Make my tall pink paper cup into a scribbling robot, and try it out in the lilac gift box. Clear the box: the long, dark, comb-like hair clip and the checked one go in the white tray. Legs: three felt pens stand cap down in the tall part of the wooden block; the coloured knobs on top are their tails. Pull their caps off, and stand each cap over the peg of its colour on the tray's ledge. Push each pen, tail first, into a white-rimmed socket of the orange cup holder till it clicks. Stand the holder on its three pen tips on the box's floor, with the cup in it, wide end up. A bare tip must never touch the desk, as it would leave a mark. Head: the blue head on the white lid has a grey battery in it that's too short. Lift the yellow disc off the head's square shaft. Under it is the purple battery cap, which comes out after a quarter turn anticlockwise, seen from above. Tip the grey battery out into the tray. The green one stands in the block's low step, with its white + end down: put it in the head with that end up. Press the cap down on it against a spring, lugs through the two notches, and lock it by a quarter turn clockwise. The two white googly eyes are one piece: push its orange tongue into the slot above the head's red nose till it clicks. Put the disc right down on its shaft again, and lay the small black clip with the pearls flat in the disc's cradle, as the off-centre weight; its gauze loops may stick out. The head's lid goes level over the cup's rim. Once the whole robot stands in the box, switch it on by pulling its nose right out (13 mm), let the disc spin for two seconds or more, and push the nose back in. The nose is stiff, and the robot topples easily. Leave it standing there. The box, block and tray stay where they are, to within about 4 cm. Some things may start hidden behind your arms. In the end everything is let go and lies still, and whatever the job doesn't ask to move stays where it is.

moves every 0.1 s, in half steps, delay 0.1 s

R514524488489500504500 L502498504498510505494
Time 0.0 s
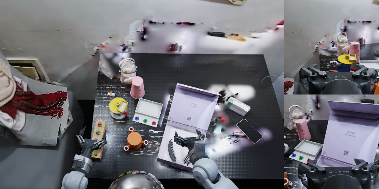C561 R557794367491557581600501510102e619757234 L443792369516526595599502483102e411767208

R529548473478500510500 L507496508498522508494
R538550474477500508500e547434506 L503492510499522510495
R519548469473500508500e548440526 L503496510496524514492
R500548462468496508500 L507498510495532516493
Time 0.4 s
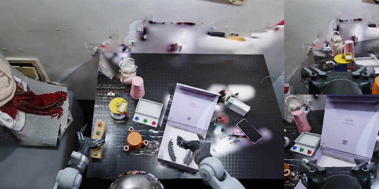C561 R560803362486568572599510510102e623752235 L445791370528529592595507469095e403765212

R468532458466494509500 L505498513498530517489
R454518461468496508500e511504558 L504504511498528517493
R454502477481496506500e520488557 L504504507497520511495
R458494473482494501500 L502504508497516511492
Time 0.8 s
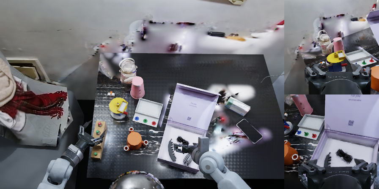C561 R553809352479582553598519509102e627749244 L447790373543535583584517449084e388761222

R448490462479494503500 L508506507496520514493
R439484463480492504500e511492571 L507504508497520515495
R448478458479492503500e509490570 L507506508496520514492
R457472455478492501500 L508508507496520514493
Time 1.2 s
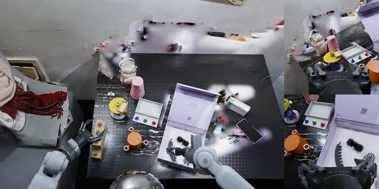C561 R544808344476589539597522509102e628748255 L449791374550541576575523438077e381758229

R455468454479490500500 L507508508497520515495
R468478474488494500500e504486550 L505506504499512510500
R478474469488494500500e516462546 L504508507499510510493
R490468448481494499500 L509512504496516514493
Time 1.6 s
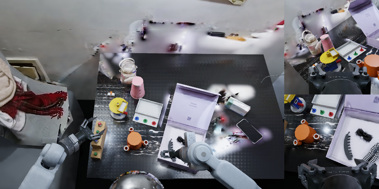C561 R536803334474594523597524510102e629747266 L451792375556547569564528429070e374754239

R487460443481492499500 L507508510497520515495
R493474467489494497500 L504506507499512510500
R496488493e512464523 L506510511496514514493
R497498499e516456516 L515516510494524522493
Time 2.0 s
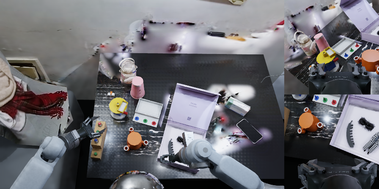C561 R534798327474596513596524511102e630743271 L453793376559553562554531422065e370751247

R505500502 L511512521496528525489
L513516520493526524492
Re510474506 L512518523492526527489e495484596
Re511466508 L513516525492526527492e507494596
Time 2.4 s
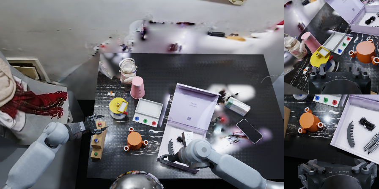C561 R534798327474596513596524511102e632738274 L457796379559566547532535412053e366747265

R505500502 L511514528492524527490
L515514531491524525493
L516512534491522525495
Re508470507 L516512537489522526500
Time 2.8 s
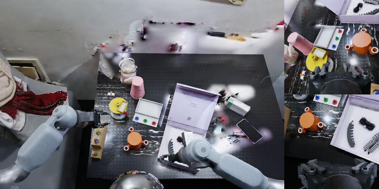C561 R534798327475596513596524511102e633734275 L460800384552579532507533406042e371747285

Re509464509 L515510540488522527500
R504500500 L512508543488522527500
L511506549488520527500
L510506552486520528500e558448610
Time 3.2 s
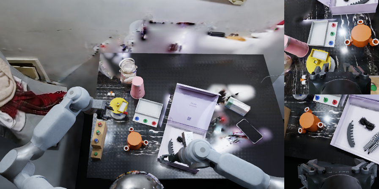C561 R534798327475596513596524511102e634729277 L464802392537592515483523404041e383745309

Re505478504 L508504553485518526500e559436604
Re506474506 L499502548487514523500
L496504539489510517500
L497502531492508514500
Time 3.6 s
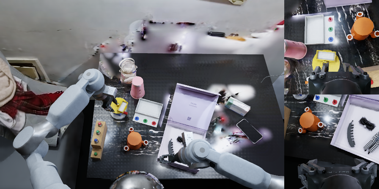C561 R534798327475596513596524511102e635727277 L466802401523597503468511406041e394735326

L498500526492506511500
L498500522494504510500
Re504482503 L496500518496504509500
Re505480504 L497500515495504507500
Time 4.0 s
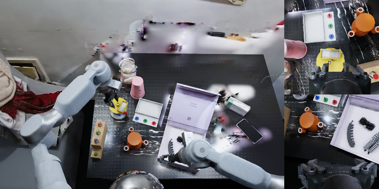C561 R534798327475596513596524511102e635726277 L466802404518598499464505407041e400729333

L497500515495504507500
L498500517495502507500
L498500513496502505500
L496500509
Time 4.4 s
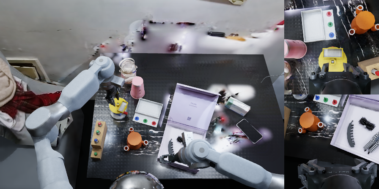C561 R534798327475596513596524511102e635724278 L467802408513599494461500408041e405723338

L495500503e499486503
Le498488501
hold
hold
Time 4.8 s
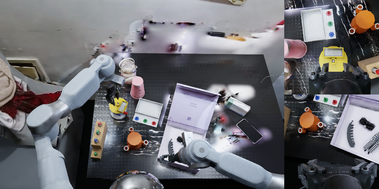C561 R534798327475596513596524511102e635724278 L466802408512599494461499408041e407721339

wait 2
L504512507
L507524512503502501500
L506520506
L502522499e504478507
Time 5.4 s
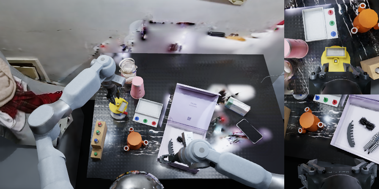C561 R534798327475596513596524511102e635724278 L467804409512599495461500408041e407721339

L502522499e504472507
L494522501
L500518500
L504516498
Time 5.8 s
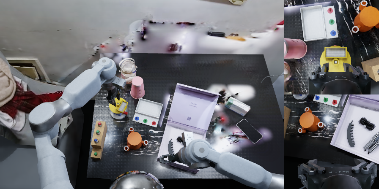C561 R534798327475596513596524511102e635724278 L467808409512599495460501408041e408718340

L503518496e507484505
L504518498e508480507
L496512502
L500508500500500500460
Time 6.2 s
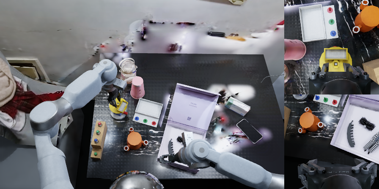C561 R534798327475596513596524511102e635724278 L468811409512599495460500408041e409716340

L502504499500500500460
L502502499498500501471
L500502500498500501482
L500502500500500500482
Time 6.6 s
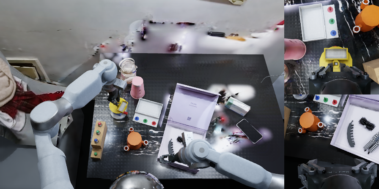C561 R534798327475596513596524511102e635724278 L468811409512599495461500408019e409716340

L499504498500500500482
L501502497
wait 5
R482508526509492504495 L499484498
R465516549518486508495 L499464498
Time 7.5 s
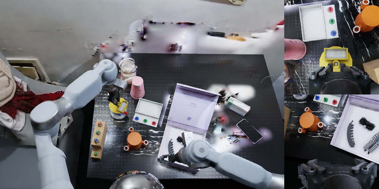C561 R534798328474595515596524513102e635725279 L468811409512599495461500408019e409716340

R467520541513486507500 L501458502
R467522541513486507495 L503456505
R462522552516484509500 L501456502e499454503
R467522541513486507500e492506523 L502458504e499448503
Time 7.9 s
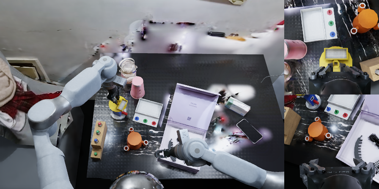C561 R527801339467591524593527527096e633729282 L468804408512599494461499408019e408712340

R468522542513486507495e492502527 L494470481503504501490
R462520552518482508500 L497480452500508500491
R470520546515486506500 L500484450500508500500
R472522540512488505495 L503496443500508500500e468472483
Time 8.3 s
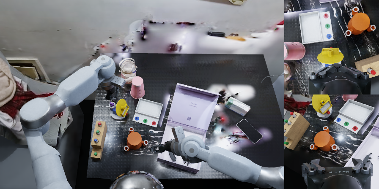C561 R519804349458585531586528542090e631731285 L468798402512599494458500409000e403705339

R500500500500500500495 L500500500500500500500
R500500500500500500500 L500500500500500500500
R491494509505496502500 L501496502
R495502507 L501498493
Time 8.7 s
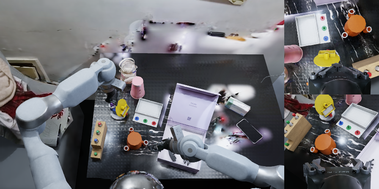C561 R517805351456584532585527545085e631732286 L468798400512599494457500410000e402703338

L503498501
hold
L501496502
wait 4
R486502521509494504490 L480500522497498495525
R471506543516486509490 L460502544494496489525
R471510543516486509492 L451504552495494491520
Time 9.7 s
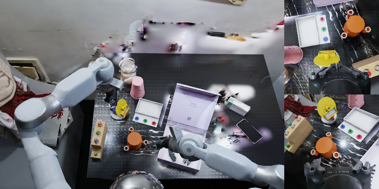C561 R514805355453581535583527549080e630733288 L466797402515599493457500410012e401703337

R475512541515488508488e493490524 L458526544496494493509e513508507
R470510541516488509490e491486530 L467548536496496493500e519514510
R475510546517486507493 L460558535497496495500
R470512550520484507488 L475534521
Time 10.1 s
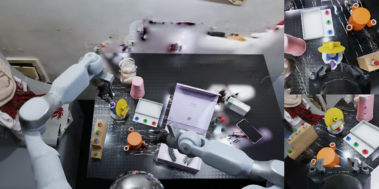C561 R508806364444573539575526561067e628733292 L459803410522597491459500409027e403705339

R464510559522484511490 L490512507
R476512540514488508493
R477514542515488508488 Le509486504
R467512552522484511490 Le510482506
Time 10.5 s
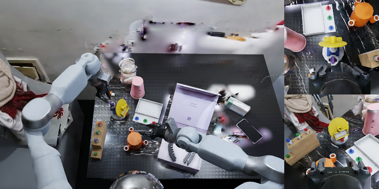C561 R501807374434563542566521572055e624736297 L456806412523597490460500408027e404707339

R475512538515488508493e480510527 L496500502
R477514542515488506492
R465508553521484509493
R477510545515488508495
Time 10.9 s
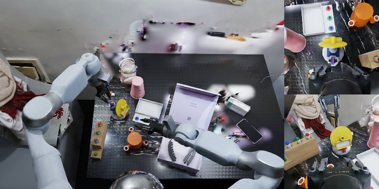C561 R494808383426552542557515581043e620739302 L456806412522597490460500408027e405705339

R479514541515488506500
R474512544517488507500 Le509484504
R476512543515488508500 Le509480504
R488510525509494504500 L495500503
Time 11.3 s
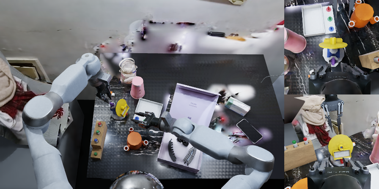C561 R488809391419542541548508587040e614742308 L457806412523597490460500408027e406704340

R494512522507496501500
R487508518508492502500
R485506519509492504500
R492506518508496502500
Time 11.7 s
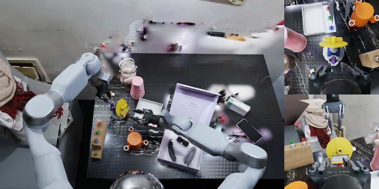C561 R485810397416537539543504590040e609745311 L456806412522597491460500408027e406702340

R493506513505496502500
R491506509504494503500 Le508486502
R492506511505496502500 Le508482502
R493504513505496502500
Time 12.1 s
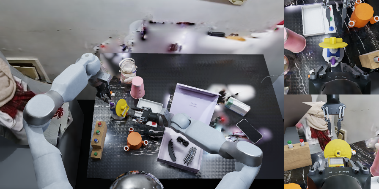C561 R484810399414534538541501591040e606746313 L457806412523597490460500408027e407701340

R495504507
R498504505
hold
hold
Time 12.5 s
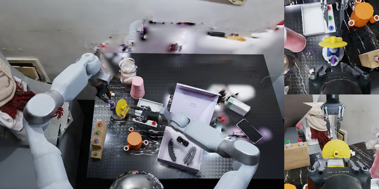C561 R483811401413533538540501592040e604747315 L456806412522597490460500408027e407700340

hold
R488502507504498498500
R477504517
R483502514
R487506509
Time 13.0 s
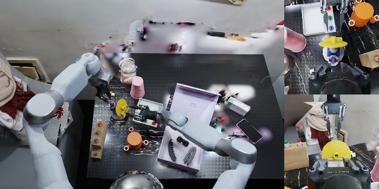C561 R480811402413533537539499592040e602748316 L456806412522597490460500408027e407700340

R484508509
R481508506
R485508506
R489508506
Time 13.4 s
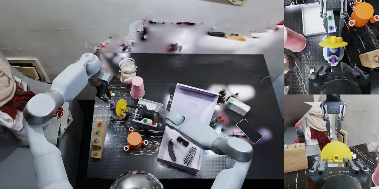C561 R477812404413533537539499592040e599749318 L456806412522597491460500408027e407700340

R489508504
R489510504
R490508503
R494506501502500499460
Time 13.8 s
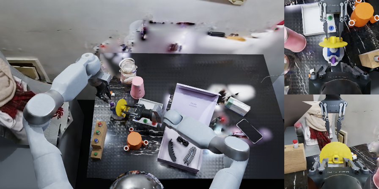C561 R474813405413533537539499592040e597749319 L456806412522597491460500408027e407700340

R500504500502502499460
R502504499500500500471
R500504496499500498482
R502504499499500498482
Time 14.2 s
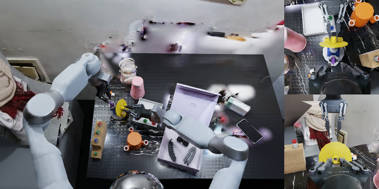C561 R474813405413533538539498592019e596750319 L456806412522597491460500408027e407700340

R501504497499500498482
R501504497
R502504499
R502504499
R502504499
R502504499
R502504499
R502504499
R501504497
R501504497
R502502499
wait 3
R501468497
R501432497
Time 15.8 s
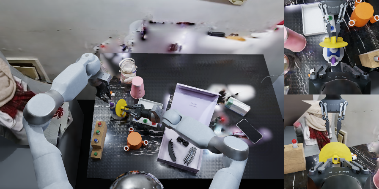C561 R475813405414535538540499592019e598748319 L456806412522597491460500408027e407700340

R504418475495504498490
R509424450488510495490
R502452424484510491490
R490466419483508489490
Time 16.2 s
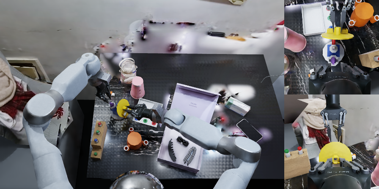C561 R478804399419542540545503589019e605743316 L456806412522597491460500408027e407700340

R486476432485506492490
R483480439485506490490e508506489
R481490435482508485490e498508496
R475486441486506492490
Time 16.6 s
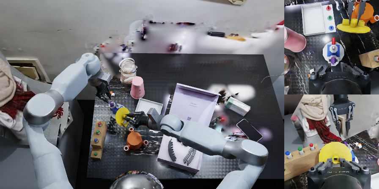C561 R477803384428558539553510584019e608742314 L456806412522597491460500408027e407700340

R470492441487506489490
R471502438484508484490
R466492446487502489490e475480534
R470498448486504487490e468474542
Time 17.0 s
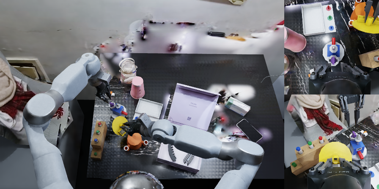C561 R473804373436568535558513580019e605743316 L456806412522597491460500408027e407700340

R477510449487508480490
R470504448489504488490
R470508450488504486490e454484541
R476518447484508479490e437474552
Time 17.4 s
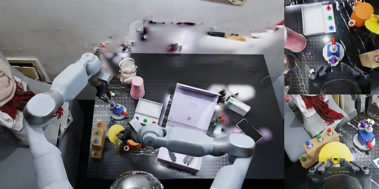C561 R470808362449581530565514574019e597741324 L456806412522597491460500408027e407700340

R476508461491502484490
R482514462490504485490
R488526452485510476490e431474544
R482516462490504485490e443458542
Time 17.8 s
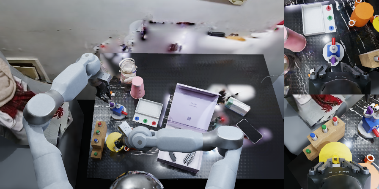C561 R467813351463590522571512570019e586738331 L456806412522597491460500408027e407700340

R490516469493504483490
R502532458486510474490
R489520463490506485490e440470528
R495522471491506484490e444462526
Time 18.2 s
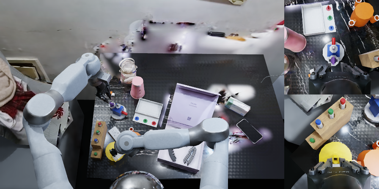C561 R466818343476596516574508566019e573734338 L456806412522597491460500408027e407700340

R512532464490508473490
R500524470493506483490
R498528483495504491490
R503536485495504491490e467490507
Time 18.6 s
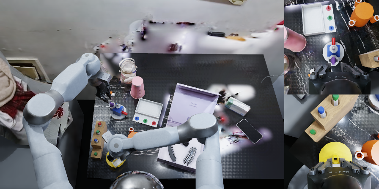C561 R468823338489599512577501563019e563730341 L456806412522597491460500408027e407700340

R501538481495504491490e465488507
R501526493498504492490
R499522498
R497520499
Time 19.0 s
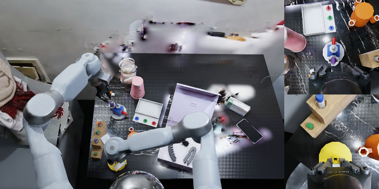C561 R469830335495599509579498562019e559730341 L456806412522597491460500408027e407700340

R497516499
R495514498
R494514501
R496514500
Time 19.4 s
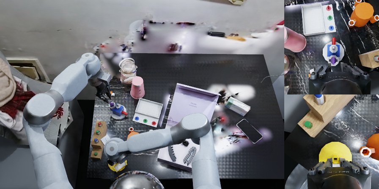C561 R469833335495599509579498562019e558732341 L456806412522597491460500408027e407700340

R496514500
R497512499
R499510498
R501510497
